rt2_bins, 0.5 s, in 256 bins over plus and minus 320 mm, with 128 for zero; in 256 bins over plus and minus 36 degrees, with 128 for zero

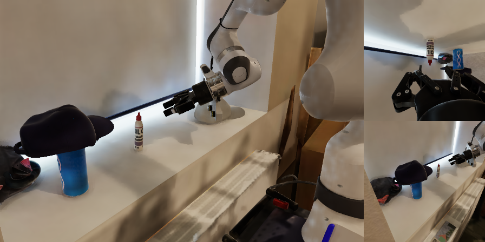R 608 -154 148, 69 60 -41, -66 75 0, 75. Camera -60 630 497, 57 -74 -35, -80 -60 0

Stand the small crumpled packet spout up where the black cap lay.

0 128 128 128 128 128 128 38
